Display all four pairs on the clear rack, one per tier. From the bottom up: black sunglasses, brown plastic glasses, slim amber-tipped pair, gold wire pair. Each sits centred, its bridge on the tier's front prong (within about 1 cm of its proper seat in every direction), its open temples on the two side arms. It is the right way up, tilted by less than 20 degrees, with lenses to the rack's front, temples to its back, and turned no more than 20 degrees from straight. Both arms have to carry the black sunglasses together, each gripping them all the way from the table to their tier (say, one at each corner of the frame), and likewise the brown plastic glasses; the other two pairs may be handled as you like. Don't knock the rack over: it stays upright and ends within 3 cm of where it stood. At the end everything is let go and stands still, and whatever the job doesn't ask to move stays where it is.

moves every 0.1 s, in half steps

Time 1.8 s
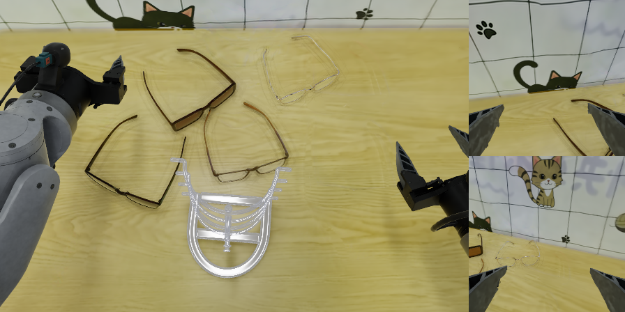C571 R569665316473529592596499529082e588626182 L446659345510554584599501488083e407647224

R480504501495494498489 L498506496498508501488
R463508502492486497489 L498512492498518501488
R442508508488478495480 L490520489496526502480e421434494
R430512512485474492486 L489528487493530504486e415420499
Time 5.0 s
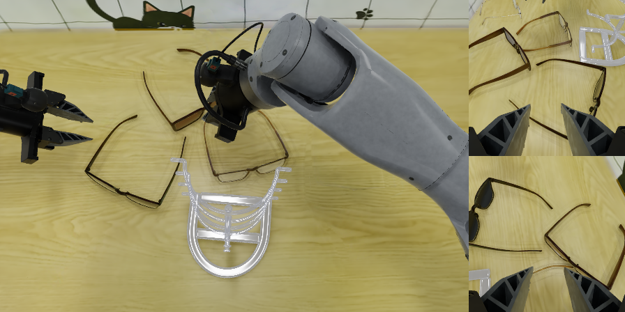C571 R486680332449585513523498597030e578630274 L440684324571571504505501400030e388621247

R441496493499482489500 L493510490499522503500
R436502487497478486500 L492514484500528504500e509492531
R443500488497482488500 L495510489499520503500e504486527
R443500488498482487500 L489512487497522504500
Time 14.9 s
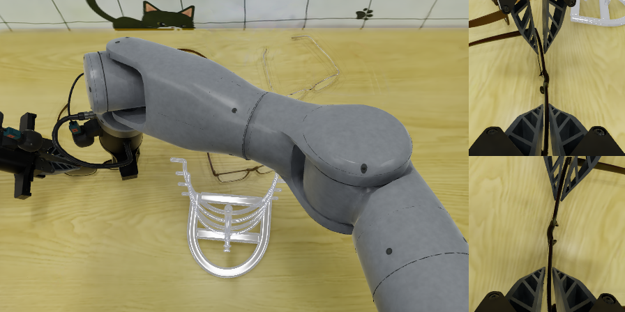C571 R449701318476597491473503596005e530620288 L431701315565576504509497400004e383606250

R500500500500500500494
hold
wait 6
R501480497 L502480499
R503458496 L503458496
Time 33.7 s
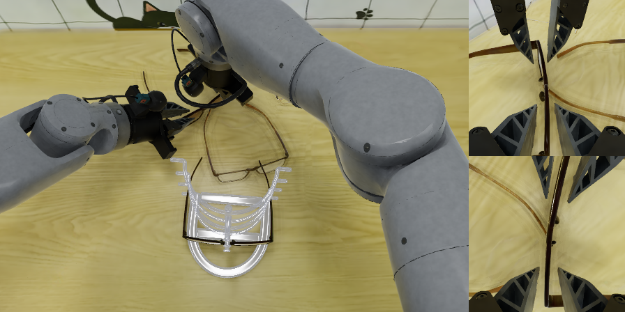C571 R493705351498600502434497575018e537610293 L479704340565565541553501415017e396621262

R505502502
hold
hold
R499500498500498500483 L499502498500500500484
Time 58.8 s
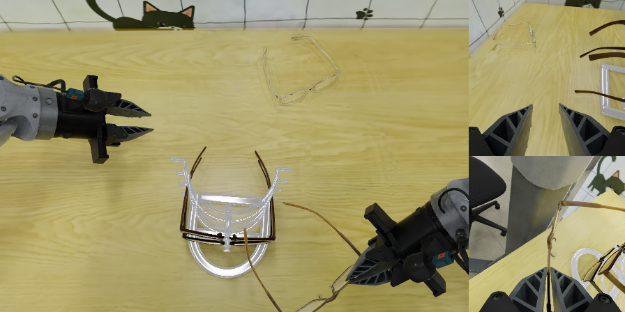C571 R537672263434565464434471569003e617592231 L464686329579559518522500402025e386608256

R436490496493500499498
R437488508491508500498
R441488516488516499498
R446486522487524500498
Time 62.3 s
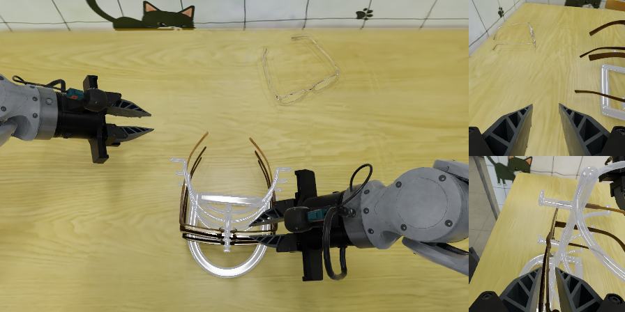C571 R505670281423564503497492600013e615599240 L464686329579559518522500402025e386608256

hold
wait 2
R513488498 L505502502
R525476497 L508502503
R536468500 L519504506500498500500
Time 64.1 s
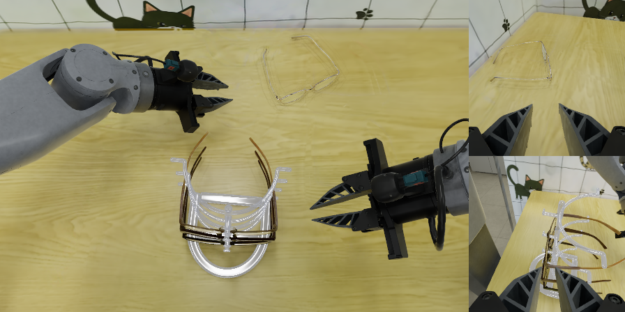C571 R524651283419558494490496599013e617588227 L498691345579556523528500404025e405620274

R517504494505508493500 L565512519500494496500e545534514
R514506493504506494500 L558518509502492495500
R511504495502506495500 L550520502502494495500
R511502495500504496500 L540520496500496496500
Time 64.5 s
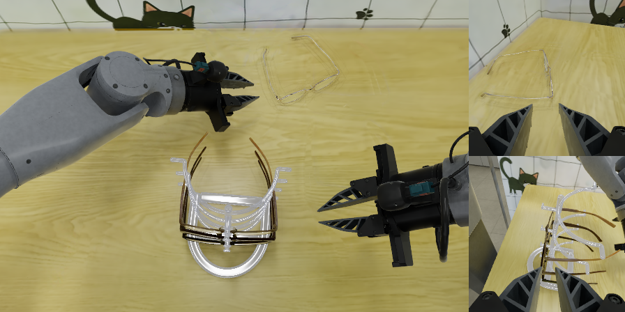C571 R526651282421561498494494600013e617586222 L509694347580553527533500405025e412626276

R509502496500504496500 L533516499501496497500
R506502499 L524512499501496497500
R504500500503502496500 L520510499
R506500499 L515508499501498497500
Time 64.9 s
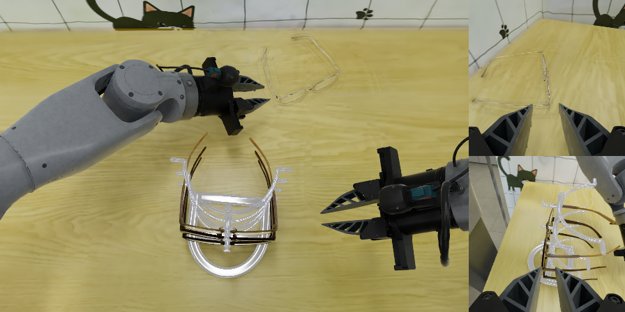C571 R527652282422563500495494600013e617584221 L514696347580552530535500406025e416628276

R506500499 L516506501
R505500502 L515508499502498499500
R504500500501502497500 L513508500
R504500500 L514508497501498497500
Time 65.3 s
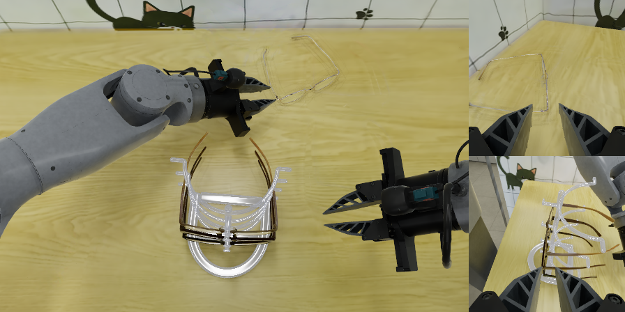C571 R528651281422563501496494600013e617584220 L516697348580551531536501407025e417629276

R505500502504502498500 L513506498
R504502503 L508506498
hold
hold
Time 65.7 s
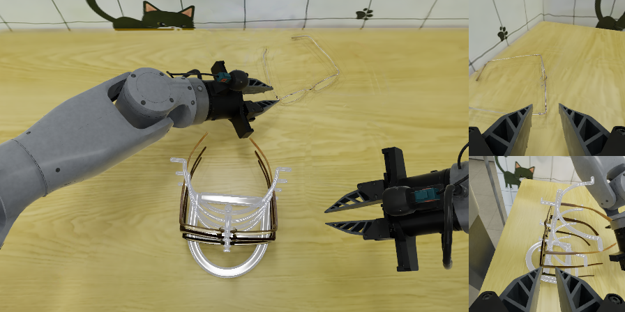C571 R528651282423564502496492600013e617583219 L518698347581550532536500407025e419630276

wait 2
L517510507
L531518514
L531516509
L523516506
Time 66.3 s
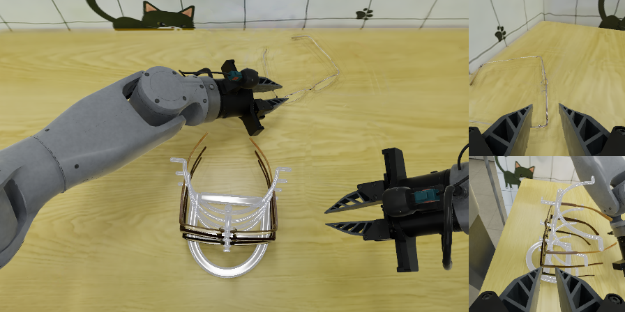C571 R528652282423564502497492600013e617583219 L522701350581550532537500407025e424632278

L521516506
L520514504
L517512503
L510508502
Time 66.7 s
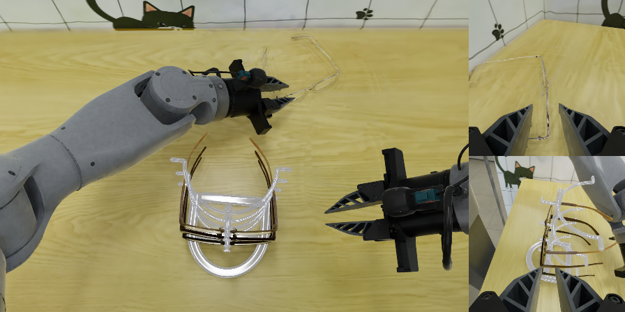C571 R528652282423564502497492600013e617583219 L526703351581550532537500407025e429633279

L512508501
L513508503
L513510503
L512508501
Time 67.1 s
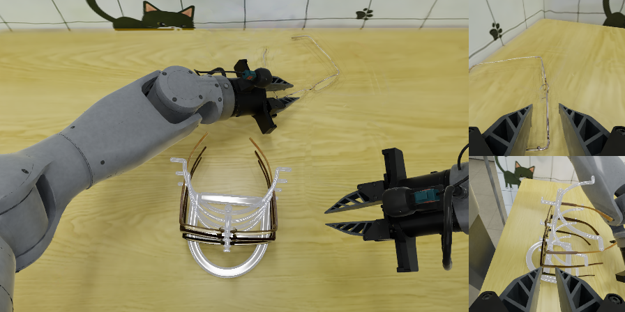C571 R528652282423564502497492600013e617583219 L528704352581550532537500407025e432633279

L507506501500502500490
L504504498500502500490
L500502500500500500494
hold
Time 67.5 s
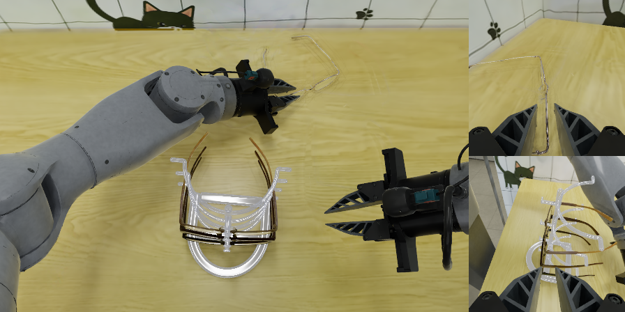C571 R528652282423564502497492600013e617583219 L528705352581550532536500407016e433633279

hold
hold
L499500498500500500484
L499500498500500500484
L499500498498500501495
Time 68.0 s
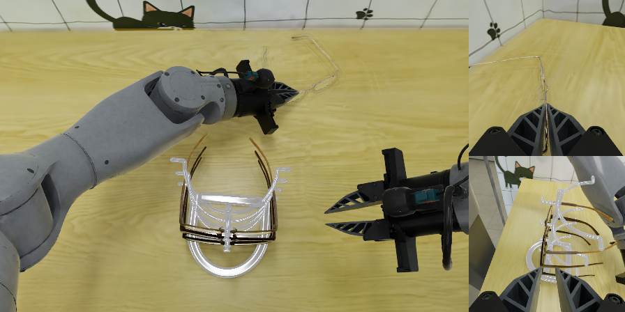C571 R528652282423564502497492600013e617583219 L529705352581550532536500407002e433633279

hold
hold
hold
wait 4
L499478503
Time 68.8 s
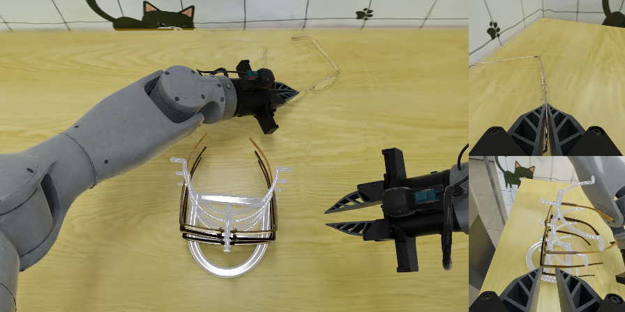C571 R528652282423564502497492600013e617583219 L528704352581550531536500407002e432633279

L497454504
L495416504504502498499
L492396502504504498499
L487384495504506498499
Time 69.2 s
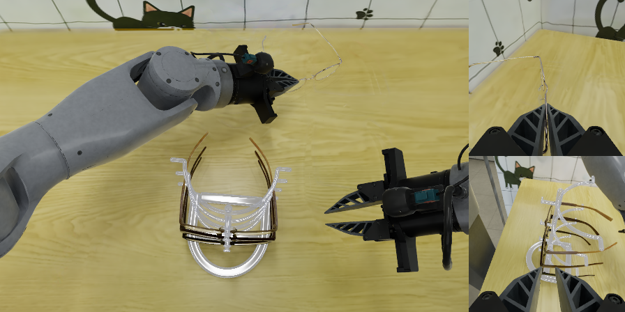C571 R528652282423564502497492600013e617583219 L527689351581551529534500406002e423627280

L481380489504508500499
L474382479504510500499
L472382474504512498499
L469390464502512499499e445466483
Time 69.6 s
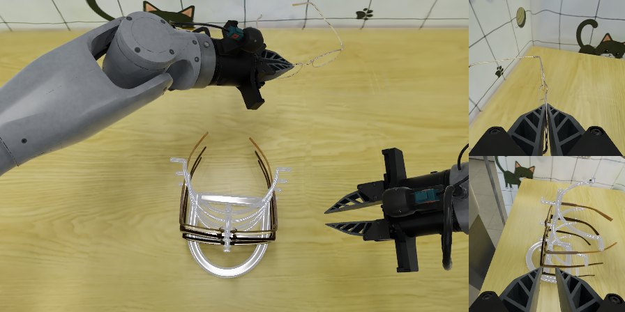C571 R528652282423564502497492600013e617583219 L521668345582552524527500404002e411619279

L466392459504514500499e447468479
L464400449504514500499
L459406444505514502499
L458414433505516502499
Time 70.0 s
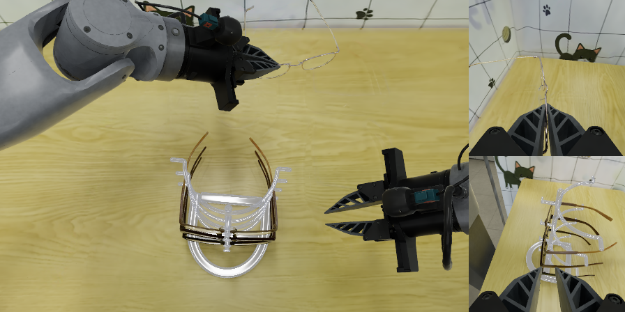C571 R528652282423564502497492600013e617583219 L514649334584552516517502401002e400611274

L458420427505518502499
L462442432504516503499
L466456441505512502499
L469464442503510501499
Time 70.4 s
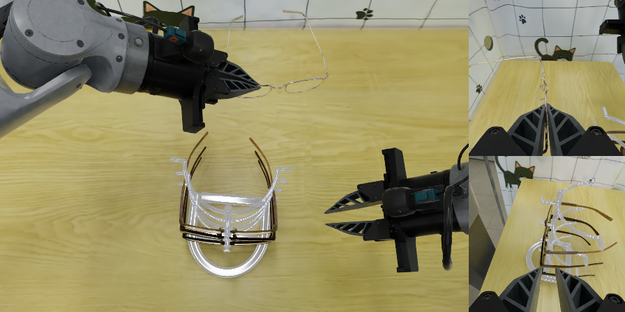C571 R528652282423564502497492600013e617583219 L506639320584554508507504400002e392605267

L481476465503506501499
L482480462503508501499
L475480445504510503499
L472476438505510502499
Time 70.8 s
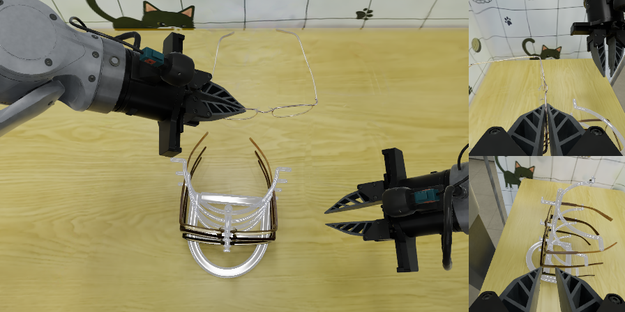C571 R528652282423564502497492600013e617583219 L501635310583555503500505400002e387602260

L483482461504508500499
L484488459504508500499
L479488443505508502499
L474488433504510503499
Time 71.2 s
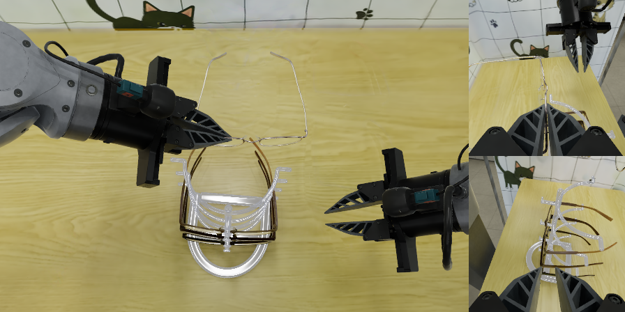C571 R528652282423564502497492600013e617583219 L497633299583556500494507400002e382598253

L483492457503508501499
L489500463503506501499
L488504457504506503499
L488504453504506503499
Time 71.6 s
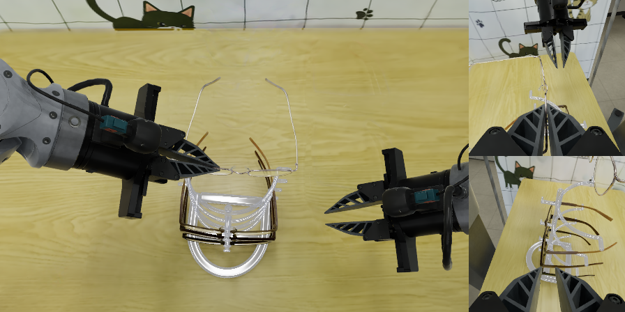C571 R528652282423564502497492600013e617583219 L494633291582558497490509401002e380596246

L490504462
L493504472502504499499
L495506480
L497508484503502501499
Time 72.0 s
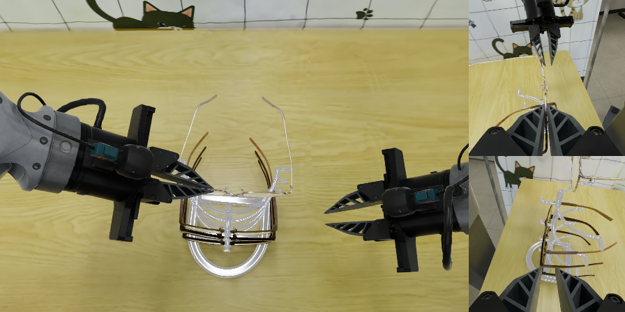C571 R528652282423564502497492600013e617583219 L492634286581558496488510401002e378594241

L497510486
L499508485
L497508486
L498508487500504500499
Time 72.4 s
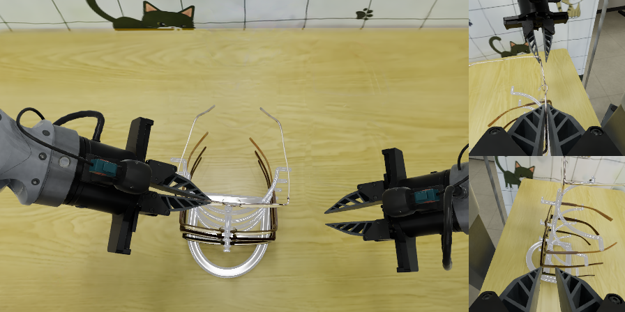C571 R528652282423564502497492600013e617583219 L491636283581559496487511401002e378593239

L499506489
L501502493
hold
hold
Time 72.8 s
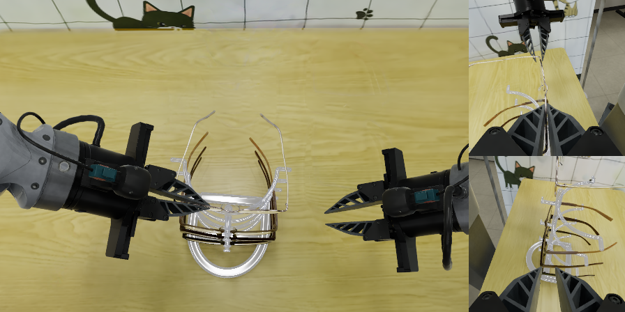C571 R528652282423564502497492600013e617583219 L491636282581559495486510401002e378593238

hold
hold
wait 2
L496520497
L495542494499502498499
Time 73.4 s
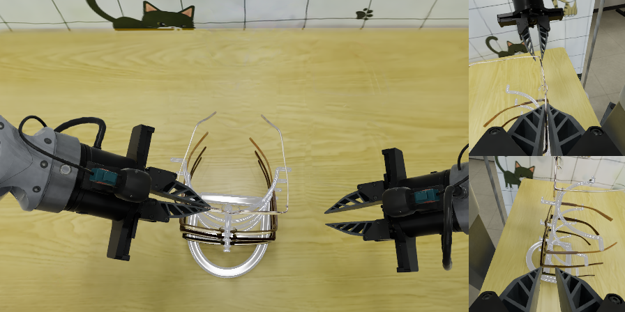C571 R528652282423564502497492600013e617583219 L491639281581558495485512402002e378593238

L495552494
L496550500
L498536501
L499530503
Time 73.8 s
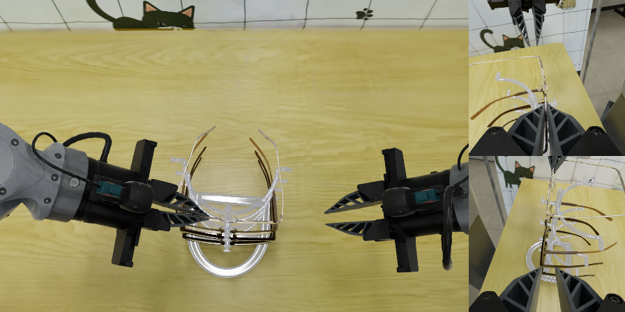C571 R528652282423564502497492600013e617583219 L491647281581558494485511402002e378595238

L500526504
L499522503
L501518502
L501512502
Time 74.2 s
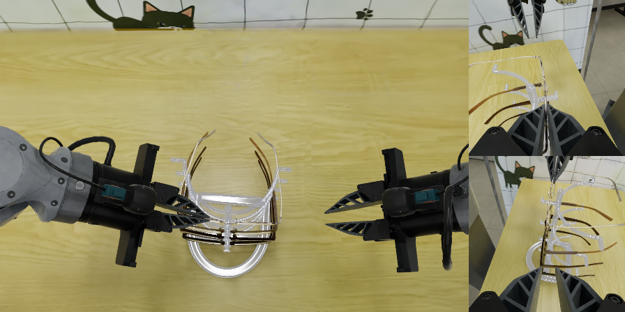C571 R528652282423564502497492600013e617583219 L491651281581558494485510402002e378596239

L501512502
L499514503
L499516503
L499514503
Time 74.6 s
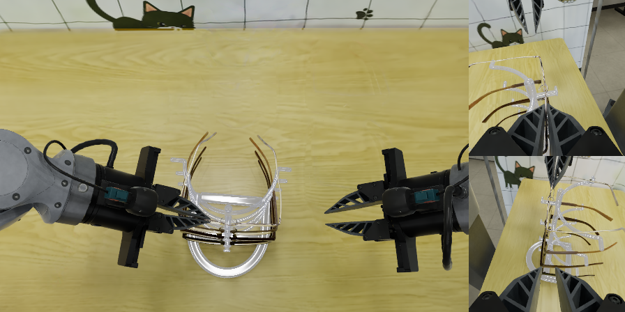C571 R528652282423564502497492600013e617583219 L491654281581558494485510402002e378597240

L499508503
hold
hold
hold
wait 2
